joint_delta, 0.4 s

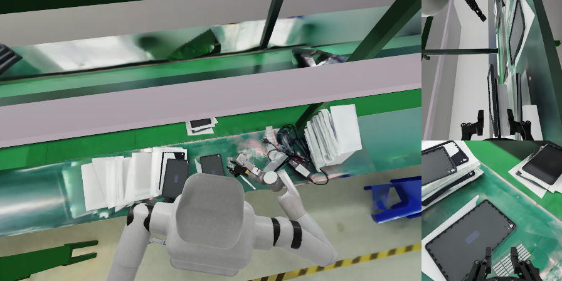R joints -16 47 -18 -130 16 36 31, 297 -79 116, 38 69 -62, 89 -46 3, 29. L joints 74 11 -13 -99 102 -22 70, 87 226 82, 88 -48 1, 0 -1 -100, 36. Camera -4 13 1210, 36 2 -93, 10 -99 2

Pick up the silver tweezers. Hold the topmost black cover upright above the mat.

R221529684548529320462501 L501511508502491507498501
